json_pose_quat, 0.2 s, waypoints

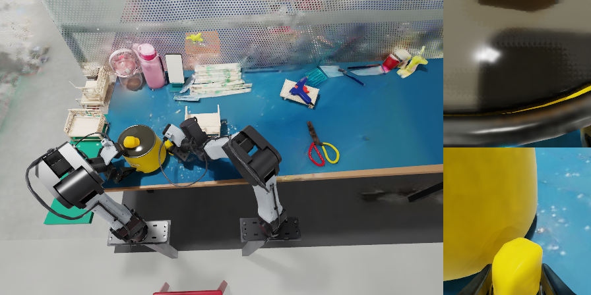R 321 134 41, 30 73 -62, 92 -40 -3, 35. L 257 294 62, 45 -66 -61, -82 -57 1, 94. Camera -161 -34 940, 47 -3 -88, -3 -100 2
{"right": {"position": [0.321, 0.134, 0.041], "rotation": [0.250, -0.756, -0.487, -0.359], "gripper": 0.035}, "left": {"position": [0.257, 0.294, 0.062], "rotation": [0.210, 0.795, -0.413, 0.392], "gripper": 0.094}}

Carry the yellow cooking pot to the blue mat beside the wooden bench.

{"right": {"position": [0.319, 0.156, 0.062], "rotation": [0.284, -0.718, -0.503, -0.389], "gripper": 0.000}, "left": {"position": [0.258, 0.280, 0.069], "rotation": [0.236, 0.783, -0.404, 0.411], "gripper": 0.098}}
